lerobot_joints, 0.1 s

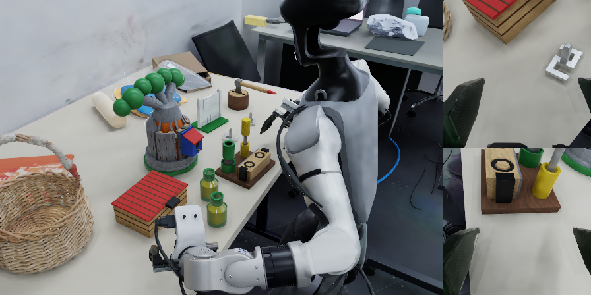R joints 12 -45 -10 4 23 -24 75, 169 -186 41, 32 84 -44, 95 -29 14, 82. L joints 26 46 38 -2 -20 -6 -66, 181 291 55, 66 -49 -57, -69 -70 -20, 82. Camera -125 688 609, 39 -74 -55, -88 -47 1
{"right_j1.pos": 12.2, "right_j2.pos": -45.1, "right_j3.pos": -10.4, "right_j4.pos": 3.9, "right_j5.pos": 22.6, "right_j6.pos": -24.2, "right_j7.pos": 74.5, "right_grip.pos": 100, "left_j1.pos": 25.7, "left_j2.pos": 45.7, "left_j3.pos": 38.5, "left_j4.pos": -2.2, "left_j5.pos": -20.3, "left_j6.pos": -6.4, "left_j7.pos": -66.0, "left_grip.pos": 100}

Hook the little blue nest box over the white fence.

{"right_j1.pos": 10.9, "right_j2.pos": -46.4, "right_j3.pos": -9.7, "right_j4.pos": 0.8, "right_j5.pos": 22.2, "right_j6.pos": -21.1, "right_j7.pos": 73.7, "right_grip.pos": 100, "left_j1.pos": 25.7, "left_j2.pos": 45.7, "left_j3.pos": 38.5, "left_j4.pos": -2.2, "left_j5.pos": -20.3, "left_j6.pos": -6.4, "left_j7.pos": -66.0, "left_grip.pos": 100}
